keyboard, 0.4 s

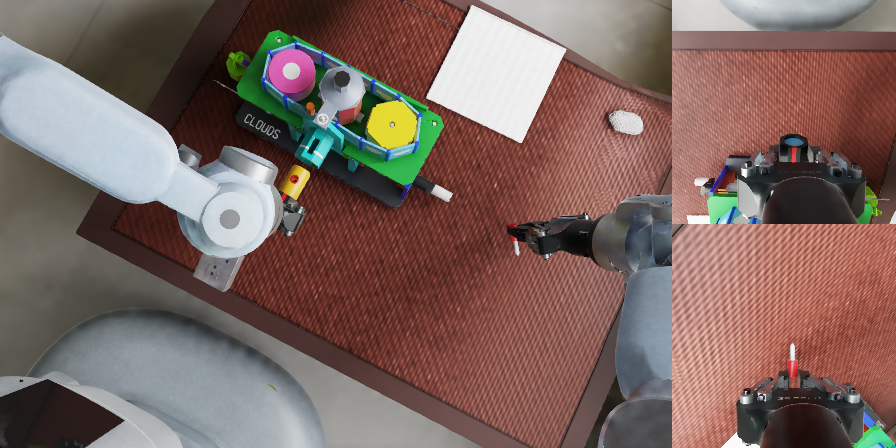R 265 1073 155, -43 88 20, -87 -34 -35, 13. L -75 1001 179, 11 98 19, -89 1 46, 38. Camera 1118, 0 99 15, 100 0 0

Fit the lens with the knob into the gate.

R> a77 r37 w7 i22 q4 j19 x13 L> d1 r2 w1 x38
